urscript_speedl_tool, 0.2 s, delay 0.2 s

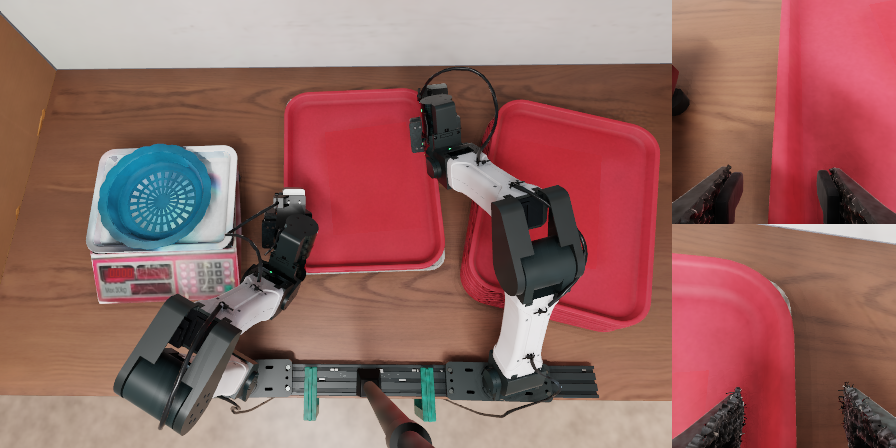R 196 836 514, 9 65 76, 98 -18 4, 43. L -122 836 309, -13 52 84, 98 17 5, 35. Camera 916, -2 95 31, 100 2 0

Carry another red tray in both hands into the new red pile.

speedl(in_tool([-0.019, -0.005, 0.017, 0.00, 0.00, 0.00]), a=5) # right
rq_move(134) # right
speedl(in_tool([-0.024, 0.004, 0.013, 0.00, 0.00, 0.00]), a=5) # left
rq_move(151) # left
